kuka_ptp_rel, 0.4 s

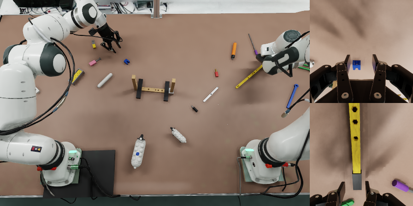R joints 2 29 -19 -131 -26 174 -117, 564 -700 33, 21 -26 -94, 78 63 0, 40. L joints -9 58 -6 -65 -22 108 -54, 658 270 50, -32 -39 -86, 77 -64 0, 46. Camera -85 30 1055, 34 0 -94, -1 -100 0

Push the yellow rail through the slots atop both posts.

R: PTP_REL {A1 0.02, A2 0.53, A3 -0.02, A4 0.26, A5 0.07, A6 0.27, A7 0.08}
R: GRIP(40.3)
